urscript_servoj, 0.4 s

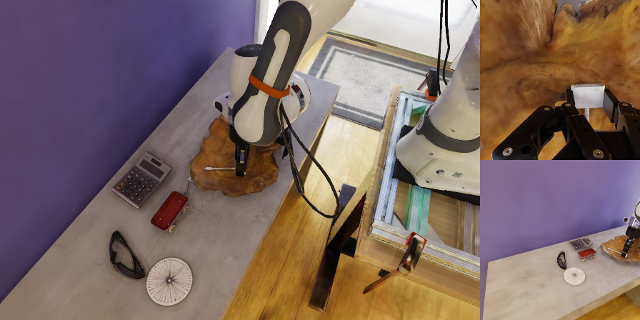R joints 10 30 11 -139 35 172 -35, 435 171 24, -1 20 -98, -35 92 19, 37. Camera 259 589 754, 21 -50 -84, -92 -39 0
servoj([0.1748, 0.5316, 0.1985, -2.4332, 0.6181, 2.9990, -0.6143])
rq_move(146)

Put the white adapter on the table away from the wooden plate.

servoj([0.2342, 0.4023, 0.1398, -2.4867, 0.5825, 2.9099, -0.5605])
rq_move(255)
